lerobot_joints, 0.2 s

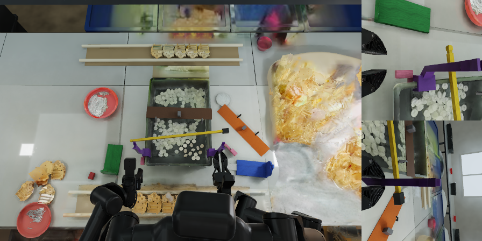R joints -1 -44 69 -107 -28 -24 -62, 356 -136 145, 97 1 -26, -1 -100 -7, 12. L joints 35 38 7 -140 70 57 47, 277 279 116, 51 4 -86, 0 -100 -5, 25. Camera 74 59 1389, 35 0 -94, 0 -100 0
{"right_j1.pos": -1.0, "right_j2.pos": -44.3, "right_j3.pos": 69.0, "right_j4.pos": -107.1, "right_j5.pos": -28.5, "right_j6.pos": -23.9, "right_j7.pos": -62.5, "right_grip.pos": 11, "left_j1.pos": 35.0, "left_j2.pos": 37.5, "left_j3.pos": 7.2, "left_j4.pos": -139.8, "left_j5.pos": 69.8, "left_j6.pos": 57.3, "left_j7.pos": 47.4, "left_grip.pos": 24}

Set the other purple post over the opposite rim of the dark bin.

{"right_j1.pos": -0.6, "right_j2.pos": -43.3, "right_j3.pos": 69.0, "right_j4.pos": -104.4, "right_j5.pos": -28.8, "right_j6.pos": -26.9, "right_j7.pos": -60.9, "right_grip.pos": 0, "left_j1.pos": 35.0, "left_j2.pos": 37.5, "left_j3.pos": 7.2, "left_j4.pos": -139.8, "left_j5.pos": 69.8, "left_j6.pos": 57.3, "left_j7.pos": 47.4, "left_grip.pos": 24}
